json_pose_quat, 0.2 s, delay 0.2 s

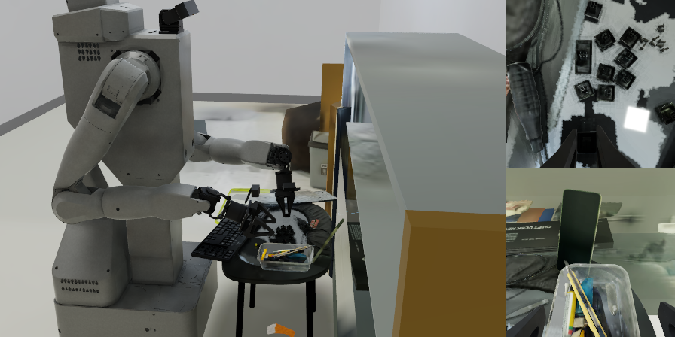R 441 -244 138, 93 1 -36, 1 -100 0, 89. L 474 65 39, 12 -48 -87, -97 -24 0, 16. Camera 548 -1750 877, -10 93 -34, 99 11 0
{"right": {"position": [0.441, -0.244, 0.138], "rotation": [0.002, -0.826, -0.005, -0.564], "gripper": 0.089}, "left": {"position": [0.474, 0.065, 0.039], "rotation": [0.156, 0.761, -0.597, 0.199], "gripper": 0.016}}

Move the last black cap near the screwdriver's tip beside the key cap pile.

{"left": {"position": [0.470, 0.026, 0.043], "rotation": [0.159, 0.739, -0.626, 0.193], "gripper": 0.011}}
